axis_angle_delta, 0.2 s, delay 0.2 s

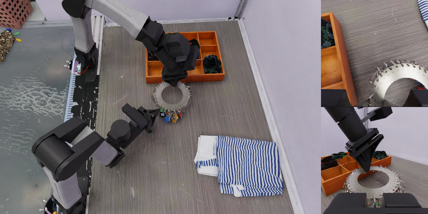R 302 6 65, 72 69 -4, 69 -72 0, 1. L 381 132 78, 49 -19 -85, -31 -95 3, 28. Camera 291 -361 832, 3 45 -89, 100 -7 0

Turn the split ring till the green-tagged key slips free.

right position: 0.0 0.2 0.3; rotation: 0.56 -0.47 0.68 0.7; gripper: 0.0
left position: -0.1 0.3 -0.1; rotation: 0.95 0.13 -0.28 1.1; gripper: 0.0
